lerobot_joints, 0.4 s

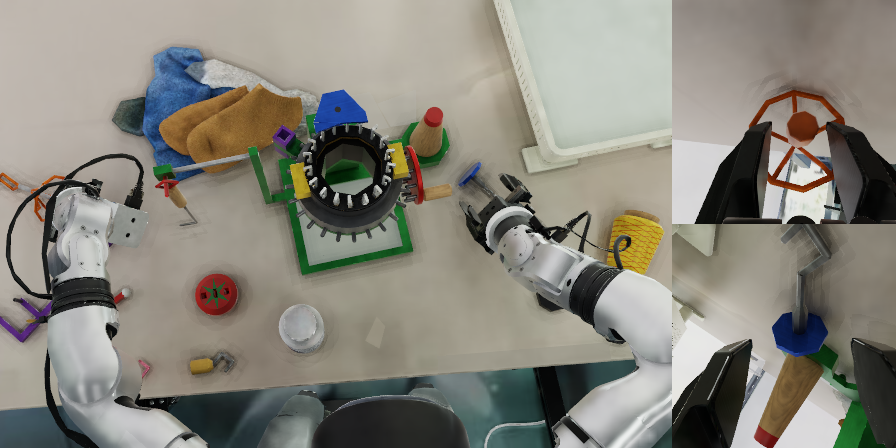R joints -99 -69 120 -9 -98 -16 20, 361 -174 48, 70 8 -71, -57 66 -49, 55. L joints -65 61 -57 51 45 -15 -49, 371 390 42, 38 45 -81, -91 36 -22, 31. Camera 90 39 927, 26 -1 -96, -4 -100 0
{"right_j1.pos": -98.9, "right_j2.pos": -68.5, "right_j3.pos": 120.4, "right_j4.pos": -8.8, "right_j5.pos": -97.6, "right_j6.pos": -15.6, "right_j7.pos": 19.6, "right_grip.pos": 68, "left_j1.pos": -64.9, "left_j2.pos": 61.5, "left_j3.pos": -56.7, "left_j4.pos": 51.1, "left_j5.pos": 45.1, "left_j6.pos": -14.8, "left_j7.pos": -49.0, "left_grip.pos": 39}

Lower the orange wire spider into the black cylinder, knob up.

{"right_j1.pos": -98.9, "right_j2.pos": -68.5, "right_j3.pos": 120.4, "right_j4.pos": -8.8, "right_j5.pos": -97.6, "right_j6.pos": -15.6, "right_j7.pos": 19.6, "right_grip.pos": 69, "left_j1.pos": -64.9, "left_j2.pos": 61.4, "left_j3.pos": -56.8, "left_j4.pos": 50.9, "left_j5.pos": 45.1, "left_j6.pos": -14.5, "left_j7.pos": -49.1, "left_grip.pos": 0}
